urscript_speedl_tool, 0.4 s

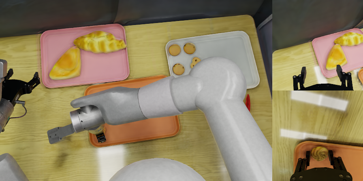R -120 1124 161, 1 100 0, -32 0 95, 43. L -335 957 301, 12 58 81, 99 -1 -14, 71. Camera 1140, 0 97 26, 100 0 0

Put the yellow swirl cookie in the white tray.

speedl(in_tool([0.000, -0.001, -0.017, 0.00, 0.00, 0.00]), a=5) # right
rq_move(185) # right
speedl(in_tool([0.000, 0.000, 0.000, 0.00, 0.00, 0.00]), a=5) # left
rq_move(0) # left
